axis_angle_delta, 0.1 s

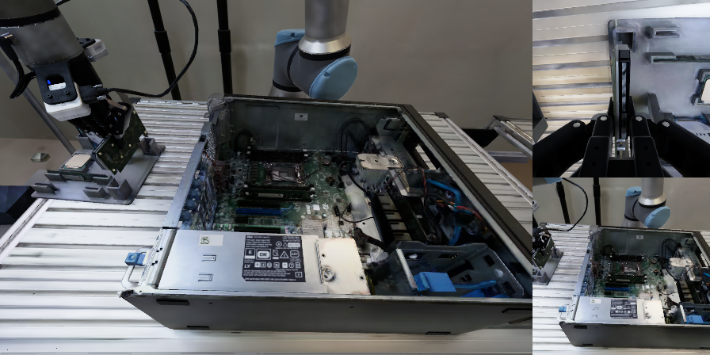R 317 -393 111, -7 7 -100, -10 -99 -6, 14. Camera 685 -106 398, -69 5 -72, 2 100 5

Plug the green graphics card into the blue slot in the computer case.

position: 0.3 0.8 10.3; rotation: -0.02 -0.10 1.00 4.8; gripper: 0.0
